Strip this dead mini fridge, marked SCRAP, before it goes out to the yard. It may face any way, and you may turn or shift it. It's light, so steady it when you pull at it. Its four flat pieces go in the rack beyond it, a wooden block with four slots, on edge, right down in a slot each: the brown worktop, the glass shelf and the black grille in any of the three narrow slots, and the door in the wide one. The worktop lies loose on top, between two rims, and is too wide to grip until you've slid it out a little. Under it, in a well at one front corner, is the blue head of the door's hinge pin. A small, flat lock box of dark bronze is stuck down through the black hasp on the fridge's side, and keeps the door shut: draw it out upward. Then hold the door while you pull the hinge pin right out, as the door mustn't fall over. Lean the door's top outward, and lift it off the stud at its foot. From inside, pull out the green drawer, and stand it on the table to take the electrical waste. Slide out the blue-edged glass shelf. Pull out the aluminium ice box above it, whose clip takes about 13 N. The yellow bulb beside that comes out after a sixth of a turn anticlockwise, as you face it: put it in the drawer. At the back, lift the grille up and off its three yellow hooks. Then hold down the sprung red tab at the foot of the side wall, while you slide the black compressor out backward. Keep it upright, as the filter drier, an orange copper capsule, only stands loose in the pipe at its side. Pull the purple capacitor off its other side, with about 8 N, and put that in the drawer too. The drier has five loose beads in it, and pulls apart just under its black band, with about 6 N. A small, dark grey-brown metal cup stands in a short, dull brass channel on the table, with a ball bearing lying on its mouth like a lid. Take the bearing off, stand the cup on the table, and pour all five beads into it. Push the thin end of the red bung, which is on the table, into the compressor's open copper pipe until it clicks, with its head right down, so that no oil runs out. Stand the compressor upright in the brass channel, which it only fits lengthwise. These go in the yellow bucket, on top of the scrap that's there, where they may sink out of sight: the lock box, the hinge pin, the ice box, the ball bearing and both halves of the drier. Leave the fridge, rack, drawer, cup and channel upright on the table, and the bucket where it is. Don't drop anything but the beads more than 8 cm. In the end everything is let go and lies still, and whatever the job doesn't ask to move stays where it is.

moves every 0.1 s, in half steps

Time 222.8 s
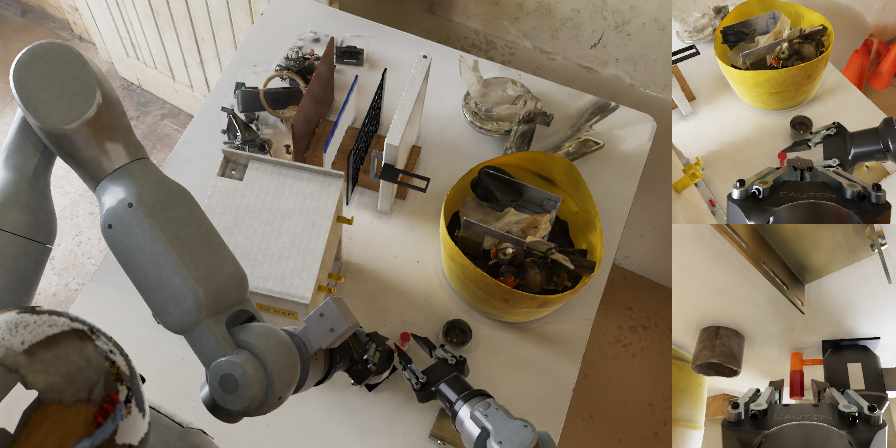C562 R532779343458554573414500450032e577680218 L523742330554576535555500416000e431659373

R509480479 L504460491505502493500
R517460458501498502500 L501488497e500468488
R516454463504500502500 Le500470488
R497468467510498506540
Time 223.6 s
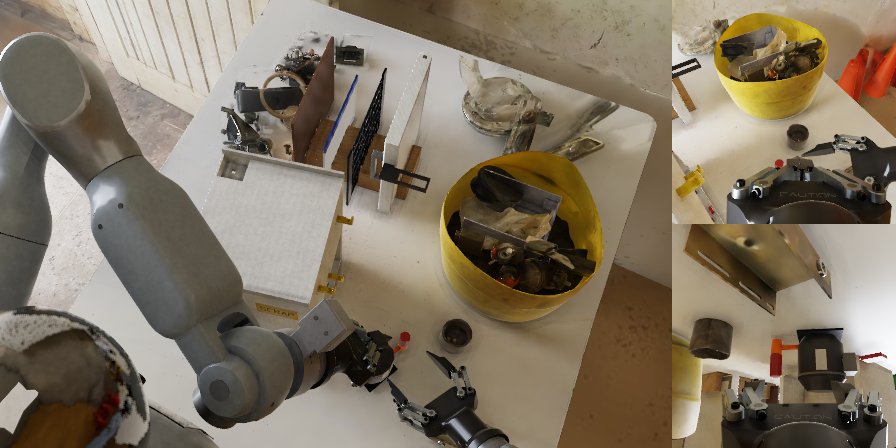C562 R531771330452544576415500447075e568684198 L524738330556574536554500416000e431654371

R477498483506498506500
R482498485505498504500 Le500488496
R484496488504498502500 Le500488496
R485496490504498502500
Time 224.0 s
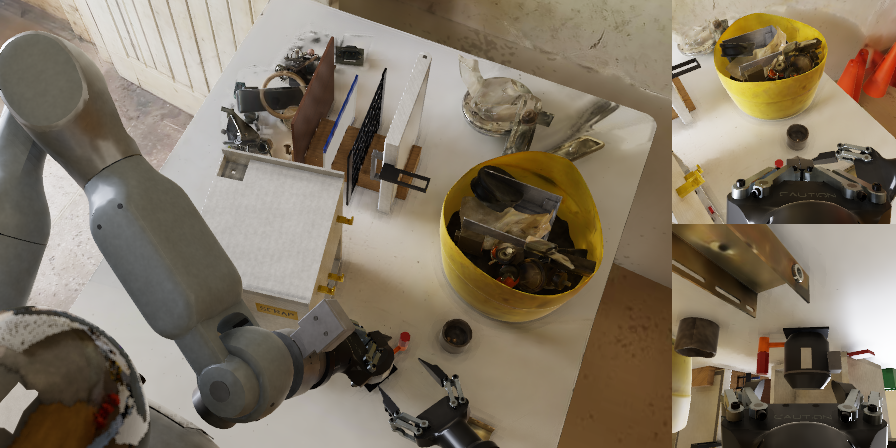C562 R528770327450540577416500446076e567685196 L524738330556574536554500416000e431652371

R483496491505496504500
R485498490505498504500
R491502492
R495500496
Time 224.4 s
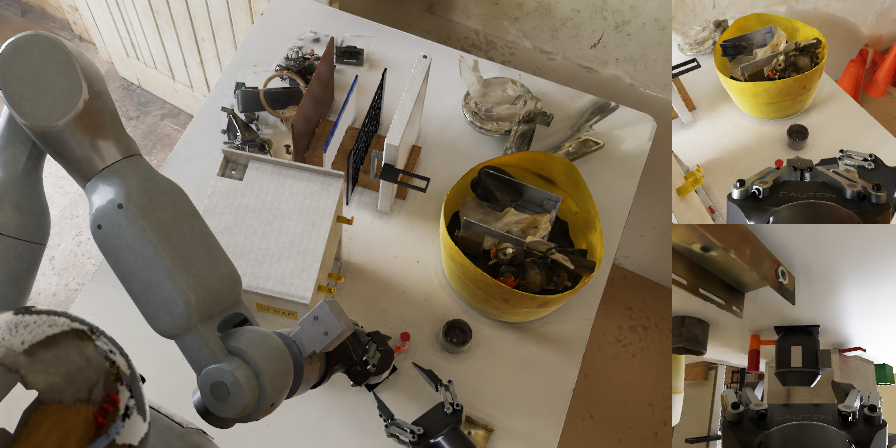C562 R526770326449538577417500445076e567685198 L524738330556574536554500416000e431652371

R496498500
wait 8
R486510524500490500500
R471522546500480500500
R482520533499486498500
